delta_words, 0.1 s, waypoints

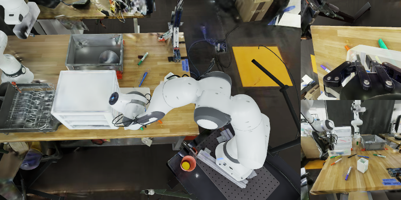R -13 1147 431, 45 89 1, -89 45 -4, 22. Camera 1229, 1 90 44, 100 -1 0

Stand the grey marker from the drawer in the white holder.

R left 1 down 11 away 2 cw 2 open 1
